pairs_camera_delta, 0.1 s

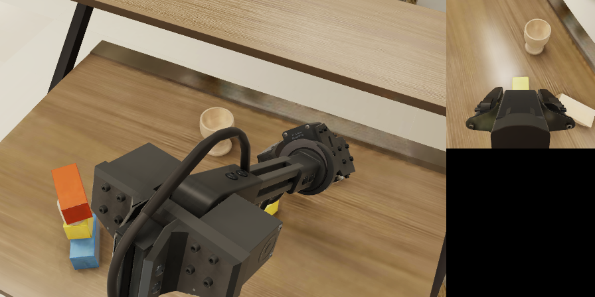R 49 42 678, -39 20 90, 74 -51 43, 51. Camera 604, 0 -65 -76

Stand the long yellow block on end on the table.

position x=+1 y=+3 z=+3 rotation rx=+0.3 ry=+0.1 rz=+0.3
